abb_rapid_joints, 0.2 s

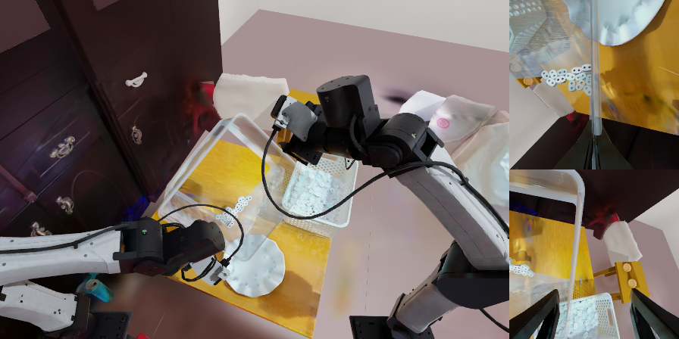R joints 50 96 123 -60 15 -34, 315 -97 431, 72 45 -53, 70 -42 58, 65. L joints -75 84 69 -49 -32 70, 176 95 193, 61 -22 -76, -48 66 -57, 3. Camera -122 -9 812, 65 -2 -76, 1 -100 3
T_ROB_R: MoveAbsJ [49.6,95.5,122.7,-60.2,14.8,-33.8], vmax, fine, tool0;
T_ROB_R: g_MoveTo 64.9;
T_ROB_L: MoveAbsJ [-74.6,84.2,68.9,-48.7,-32.0,70.3], vmax, fine, tool0;
T_ROB_L: g_MoveTo 2.5;

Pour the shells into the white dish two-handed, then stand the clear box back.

T_ROB_R: MoveAbsJ [49.7,96.0,122.4,-59.6,14.7,-33.8], vmax, fine, tool0;
T_ROB_R: g_MoveTo 64.5;
T_ROB_L: MoveAbsJ [-74.3,81.5,70.1,-44.4,-37.4,69.7], vmax, fine, tool0;
T_ROB_L: g_MoveTo 0.0;
